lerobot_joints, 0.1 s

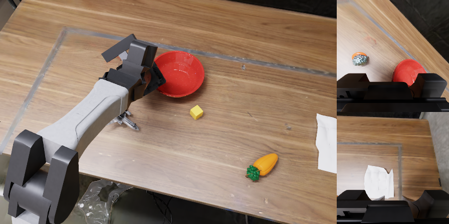R joints -29 136 136 -60 -16 -26, 488 -490 121, 55 1 -83, 3 -100 0, 50. L joints -11 134 109 -22 -13 -49, 590 146 48, 69 10 -72, 52 -75 40, 45. Camera 155 3 751, 45 10 -89, 22 -98 0
{"right_j1.pos": -29.3, "right_j2.pos": 136.4, "right_j3.pos": 136.0, "right_j4.pos": -59.7, "right_j5.pos": -16.4, "right_j6.pos": -26.3, "right_grip.pos": 68, "left_j1.pos": -10.6, "left_j2.pos": 134.3, "left_j3.pos": 109.4, "left_j4.pos": -22.1, "left_j5.pos": -12.6, "left_j6.pos": -48.7, "left_grip.pos": 61}

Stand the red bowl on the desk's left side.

{"right_j1.pos": -29.3, "right_j2.pos": 136.4, "right_j3.pos": 136.0, "right_j4.pos": -59.7, "right_j5.pos": -16.4, "right_j6.pos": -26.3, "right_grip.pos": 68, "left_j1.pos": -10.5, "left_j2.pos": 135.8, "left_j3.pos": 111.5, "left_j4.pos": -22.0, "left_j5.pos": -13.8, "left_j6.pos": -49.5, "left_grip.pos": 61}
